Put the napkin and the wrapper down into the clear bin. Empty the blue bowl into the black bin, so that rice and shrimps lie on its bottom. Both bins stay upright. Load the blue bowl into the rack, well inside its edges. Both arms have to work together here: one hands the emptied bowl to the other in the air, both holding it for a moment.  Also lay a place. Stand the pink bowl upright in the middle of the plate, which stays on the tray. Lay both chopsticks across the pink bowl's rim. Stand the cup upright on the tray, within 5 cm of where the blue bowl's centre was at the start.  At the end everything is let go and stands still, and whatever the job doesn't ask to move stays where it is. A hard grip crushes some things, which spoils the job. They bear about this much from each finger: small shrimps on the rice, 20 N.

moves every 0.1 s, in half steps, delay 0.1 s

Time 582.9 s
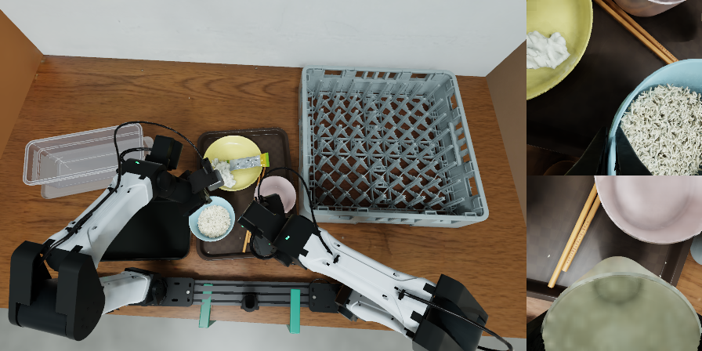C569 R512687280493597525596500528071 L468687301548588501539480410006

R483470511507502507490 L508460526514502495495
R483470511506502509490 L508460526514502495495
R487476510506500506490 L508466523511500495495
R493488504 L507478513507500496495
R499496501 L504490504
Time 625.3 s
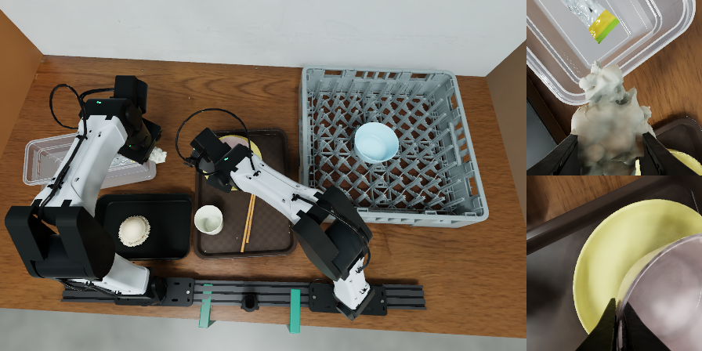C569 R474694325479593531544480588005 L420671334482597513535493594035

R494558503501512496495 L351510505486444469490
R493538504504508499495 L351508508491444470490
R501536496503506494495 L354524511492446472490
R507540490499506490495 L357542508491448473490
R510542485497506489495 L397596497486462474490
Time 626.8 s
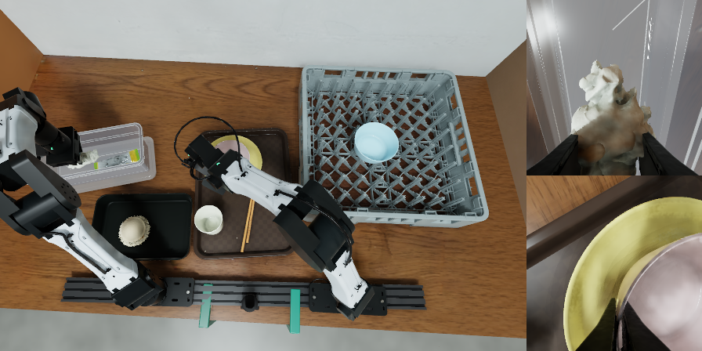C569 R472700327482592535548478585005 L371691336496600500483499598034

R501506499 L517544492495500489490
R501506499 L516538490493500490490
R501506499 L511526495496500493490
R501506499 L504510499
R501506499
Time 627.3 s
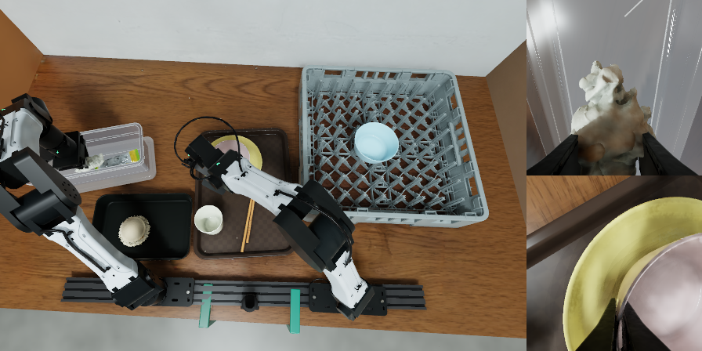C569 R472700327482592535548478585005 L373696335501600497483503598034

R501506499
R501506499
R501504499
R503504497497500500533 L500500500500500500515
R501504499497500500533 L500500500500500500515
R500500500499500501520 L500500500500500500513
R496482504
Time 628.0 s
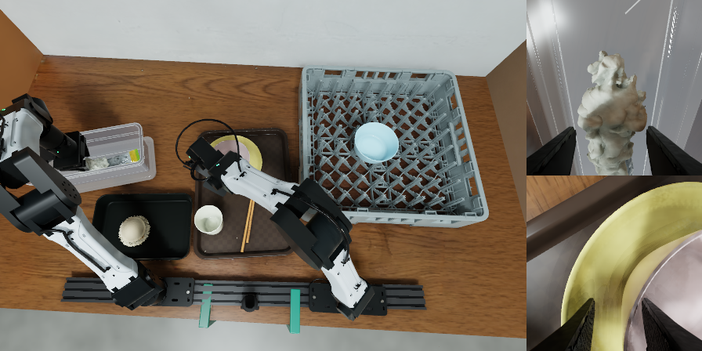C569 R473703326484593533548478585036 L373696335501600497483503598048

R486428511507500510500 L494444508506500506500
R477380517512500516500 L490386518511500509500
R476352515514500517500 L498334521517502512500
R474332517517500520500 L508306526524502513500
R497350491508526520509 L546352472518530510540
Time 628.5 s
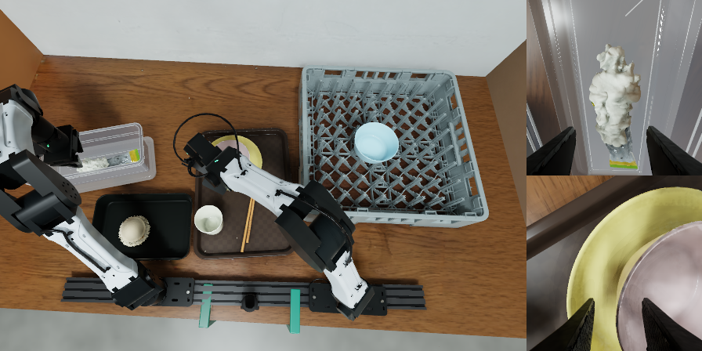C569 R473695325484593532548478585036 L374685334502600496483504598048

R522380468498550518509 L575402433517558509540
R539422451490576518500 L598452394506584506525
R545446448487590518500 L595480388503598506508
R550462446486600520500 L591494387503606506500
R555470444484606518500 L588498387504610507500
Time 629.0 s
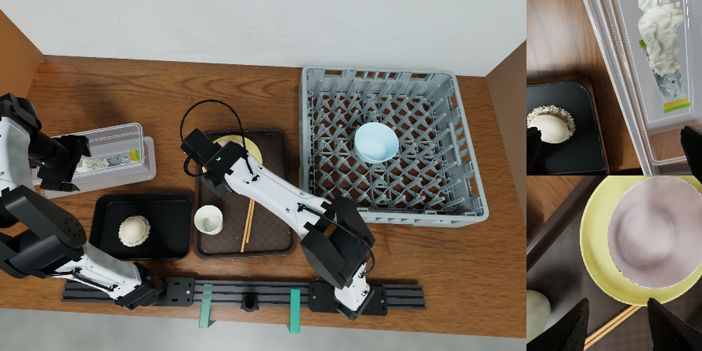C569 R482682316493596528579488561045 L391674313501600498524502597094

R552470447487608518500 L585496390506612506500
R549470447488608520500 L584498391506614506500
R547490448488606520500 L579512398506610506500
R546510447487604518500 L575526402506608509500
R533542457487582513500 L548548440503580506500
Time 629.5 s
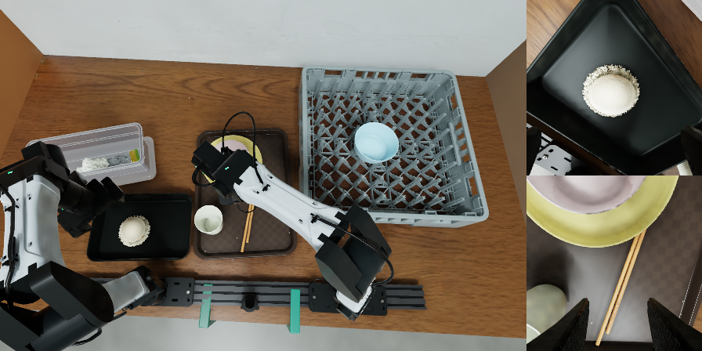C569 R493684305504598519600495508045 L408677289500600498574501567094

R519562471490560507500 L522562476500552503500
R504540487496536507500 L506544497497528500500
R502518493497520506500 L504518496497516500500
R499502499499510504500 L500498503503512503500
R497498500500506503500 L499496504504508504500
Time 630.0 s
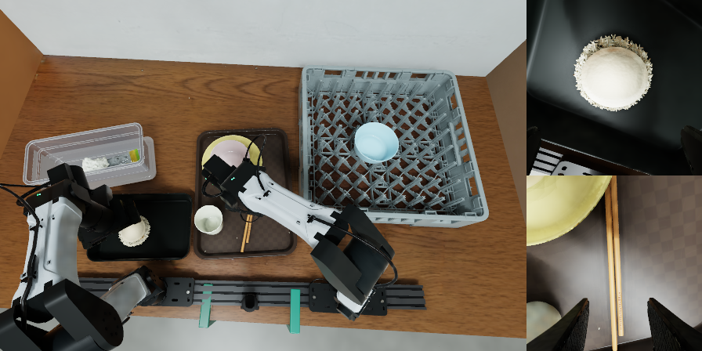C569 R497692300506599513598496478045 L413687283501600496589501546094

R497496500 L499496504503508503500
R497496500 L500494503503506503500
L500494503503506503500
L500494503
R499496501 L497496503
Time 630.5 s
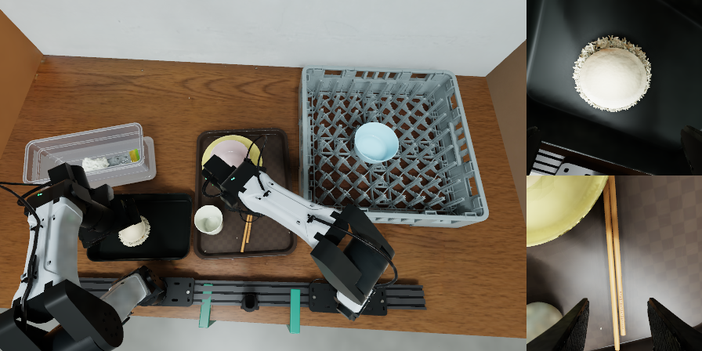C569 R497693300506599512597497476045 L413686283500600497590501544094

R499496501
R499496501
hold
hold
R497522494501496501500 L499526501
R496546487501492501500 L497552503
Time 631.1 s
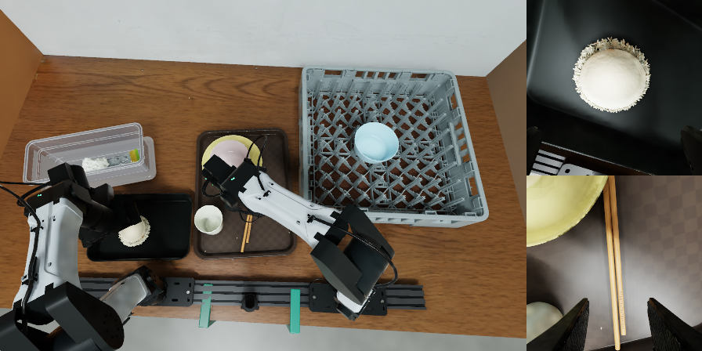C569 R496693300505599513597498476045 L413687284499600499590501543094

R503562480497490497500 L503572494
R503564477496488496500 L504578490492498497500
R502562482496490496500 L507570487492498497500
R504560485496490493500 L506560486492498497500
R504552487496492493500 L506550486492498497500
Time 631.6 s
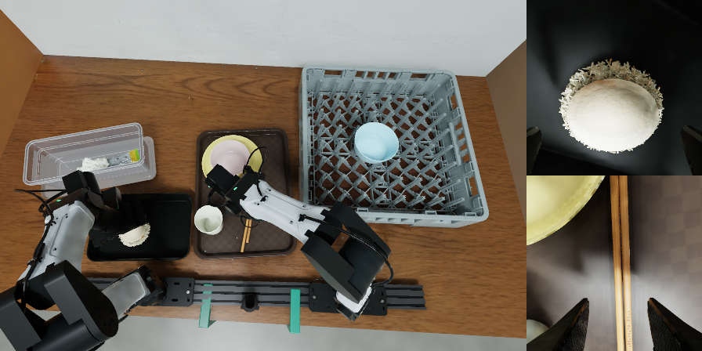C569 R495703300502599515598501478045 L412699286498600501590501543094

R506546489496492493500 L504546487492498497500
R506534489496494493500 L504530487492498497500
R506522489497494494500 L504518487493498498500
R504516490497494494500 L504510490
R504514490497494497500 L504510490
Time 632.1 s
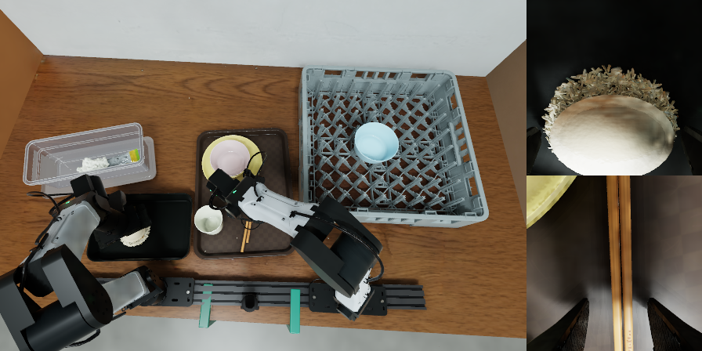C569 R496708299503599514598500478045 L412705285498600500591501542094

R503514492497494497484 L503508492496498499480
R504514490499494496484 L503506492496498499480
R503514492497494497476 L502506493496498499486
R503514489496494496483 L502506493496498499488
R503514489496494496486 L502506493496498499490
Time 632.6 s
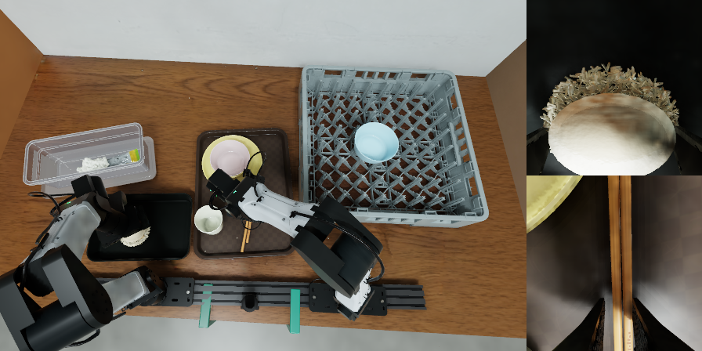C569 R496708299503599515598500479017 L413705285498600500591501542080

R503512489496496496493 L502506493496498499491
R504514490496496496494 L496472507504500501491
R504514490496498496495 L490440521514504506491
R504512490496498496495 L495440521530524508490
R504512490 L498448530548544509490
